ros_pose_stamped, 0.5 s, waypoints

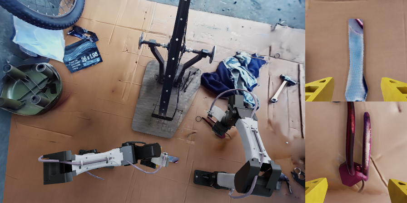R 284 -304 83, -2 0 -100, 84 -54 -2, 66. L 69 -5 83, -4 -54 -84, -100 8 0, 52. Camera 107 27 1021, 25 4 -97, 17 -99 0
right_pose: {position: {x: 0.2836, y: -0.3038, z: 0.0826}, orientation: {x: -0.876, y: -0.482, z: 0.009, w: 0.007}}
right_gripper: {position: 0.0660}
left_pose: {position: {x: 0.0686, y: -0.0055, z: 0.0827}, orientation: {x: 0.651, y: -0.704, z: 0.192, w: 0.209}}
left_gripper: {position: 0.0515}

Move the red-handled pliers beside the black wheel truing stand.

right_pose: {position: {x: 0.2862, y: -0.2999, z: 0.0109}, orientation: {x: -0.878, y: -0.478, z: 0.013, w: 0.005}}
right_gripper: {position: 0.0672}
left_pose: {position: {x: 0.0695, y: -0.0352, z: 0.0106}, orientation: {x: 0.655, y: -0.702, z: 0.189, w: 0.206}}
left_gripper: {position: 0.0516}
